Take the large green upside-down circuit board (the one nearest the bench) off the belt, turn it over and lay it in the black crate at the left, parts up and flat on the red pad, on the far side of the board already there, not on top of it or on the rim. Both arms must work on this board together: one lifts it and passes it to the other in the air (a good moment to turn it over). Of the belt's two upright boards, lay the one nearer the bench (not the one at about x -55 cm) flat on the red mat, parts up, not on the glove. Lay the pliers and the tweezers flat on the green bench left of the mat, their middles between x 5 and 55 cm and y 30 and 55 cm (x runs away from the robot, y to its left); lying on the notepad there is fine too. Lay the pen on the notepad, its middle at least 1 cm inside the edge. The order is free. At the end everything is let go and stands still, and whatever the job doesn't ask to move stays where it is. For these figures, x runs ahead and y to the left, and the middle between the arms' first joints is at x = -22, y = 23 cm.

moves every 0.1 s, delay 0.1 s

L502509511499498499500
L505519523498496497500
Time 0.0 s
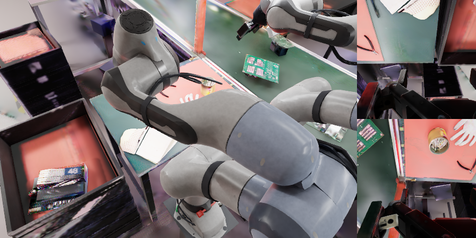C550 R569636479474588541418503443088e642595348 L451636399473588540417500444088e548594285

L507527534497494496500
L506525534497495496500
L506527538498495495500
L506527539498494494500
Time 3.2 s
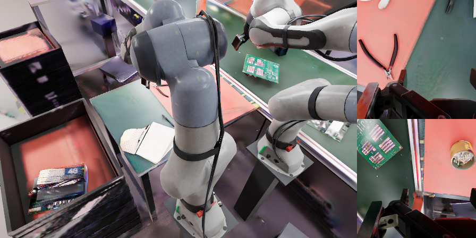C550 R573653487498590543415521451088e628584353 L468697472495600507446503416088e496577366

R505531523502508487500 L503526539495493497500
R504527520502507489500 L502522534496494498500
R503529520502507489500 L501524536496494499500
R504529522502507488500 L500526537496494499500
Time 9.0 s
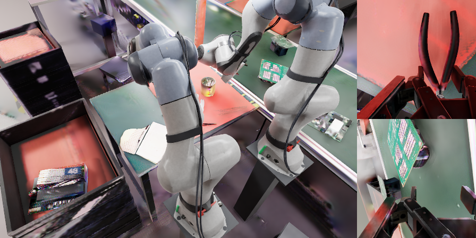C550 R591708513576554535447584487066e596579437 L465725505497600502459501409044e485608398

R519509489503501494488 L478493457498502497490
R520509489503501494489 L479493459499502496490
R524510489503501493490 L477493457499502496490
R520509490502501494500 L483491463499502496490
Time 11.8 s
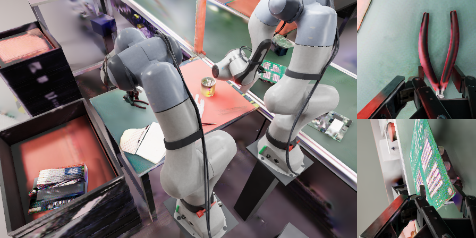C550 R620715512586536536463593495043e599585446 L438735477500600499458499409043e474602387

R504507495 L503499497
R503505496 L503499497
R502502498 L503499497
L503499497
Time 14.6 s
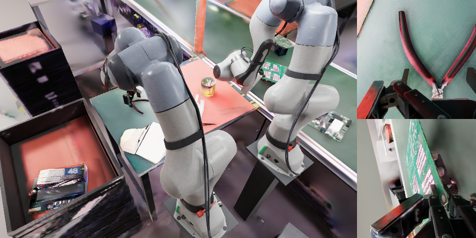C550 R621717512585538536461592495013e599584445 L439735476501600500458500409081e474601387

R499452499
R498443496500500500489
R498448492499500501491
R490447487497498503493
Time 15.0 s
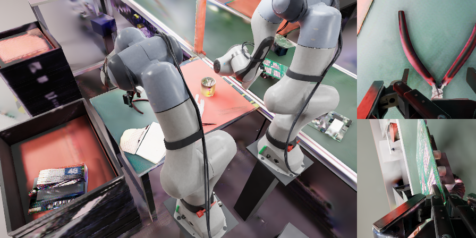C550 R621706515586537536462593496004e599580439 L438735476501600500458500409081e474601387

R484448483495497505500
R483444482495497505500
R473433480494496506500 L500476501
R464424478492494508497 L500452501
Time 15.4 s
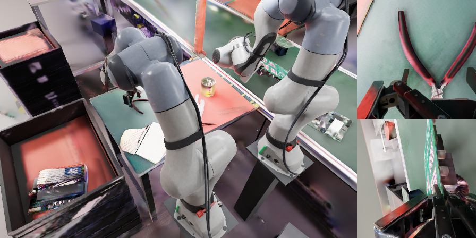C550 R614698513582546534455588489003e599574426 L438734476501600499458500409081e475600386

R473435480495495506497 L500454501
R470430480495493506497 L503441500
R470426479495493506497 L506437497
R463422478492493508497 L514440493504498497500
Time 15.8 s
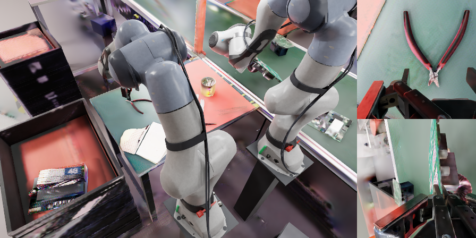C550 R600687509574559533445581477004e598570409 L438718477500600499458499409081e478593381

R474433484496494505497 L512458492504498497500
R469430486496494506497 L516463488506496495500
R472437488496495507497 L517474486507495493500
R470441488495496509497 L519479487509494491500
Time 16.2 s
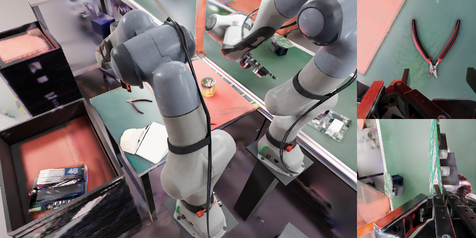C550 R587674504565569532439572467004e599569396 L443704475506600504461506408081e482586374

R470441489495496509497 L517481488511493491500
R480448491497497507497 L512486491510494494500
R479450490497496507497 L513487491510494494500
R477452489496496508497 L516487491511494494500
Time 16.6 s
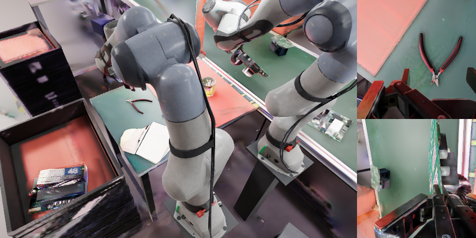C550 R576666502556578529433563460004e601569391 L448699472515598513468518407081e485581368

R472451488495496510497 L518485491512493493500
R477454490496497508497 L513487491509494495500
R474454490497497509497 L513486489509493495500
R472455490496496510497 L514485490510493495500
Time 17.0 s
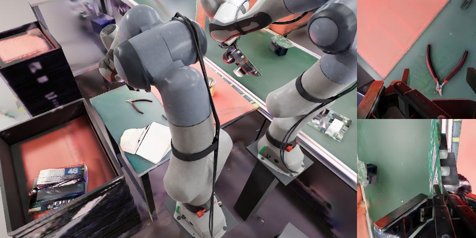C550 R566661499547584525429554454004e602569389 L453695470524594523475529408081e488577362

R467455488495496511497 L517484490512492494500
R474458490496496509497 L513487490509493496500
R472459490495496510497 L513486488509493496500
R469462490494496511497 L513484489509492495500
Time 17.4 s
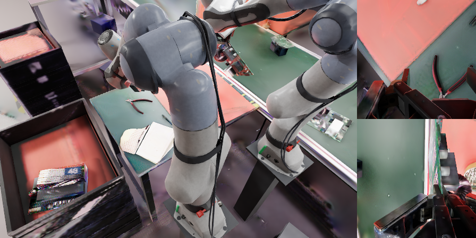C550 R555655496538590521426543449004e602569389 L459691467530589534484540410081e493574358

R463463490492495513497 L515483489511492494500
R469466493494496511497 L511486490508493496500
R466469494493496512497 L512485488508493495495
R462471495492496512497 L515483488508493494495
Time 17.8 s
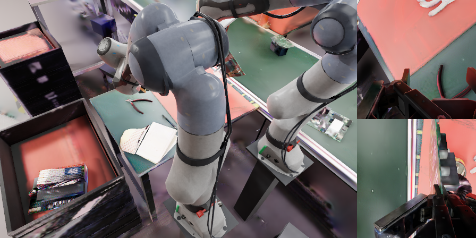C550 R545650492528595516424532444003e602569390 L464688465534583545494549413080e499572353

R456473494490495514497 L518481488510493493495
R462474497492496512497 L514484489508494494500
R459475497492495512497 L515483487508494494500
R457475496491495513497 L516482487508493493500
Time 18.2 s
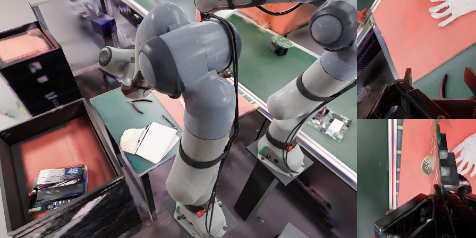C550 R534648489517598509423519439003e601568393 L469684462538575554504557418076e505570349

R453475494489495515497 L518480487510493492500
R461476496491496513497 L513483488508494494500
R460476496491496513497 L513482487508494494500
R457477496490496513497 L515480487509493493500
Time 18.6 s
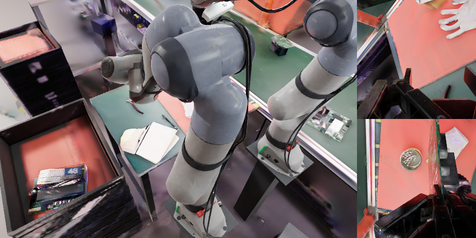C550 R523647486507600500425505435003e599568398 L474680459540567563513563424076e511569345

R454477494489495514497 L517479488510493492500
R460477496491496513497 L515482489508494493500
R462477497492496513497 L514483489507495494500
R467477498493497512497 L513484491506495495500
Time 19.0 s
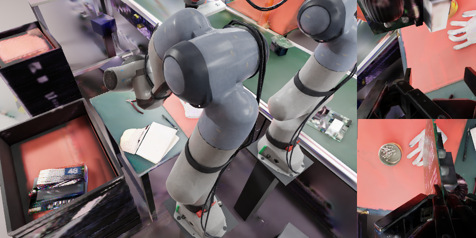C550 R512647483498600491427493432003e597569403 L479676456541558571523568431076e516569341

R470476498493497511497 L512485493506496495500
R473476499494498510497 L511486494506496496500
R477476500494498510497 L509488495505497497500
R479476500495498509497 L507489496504497497500
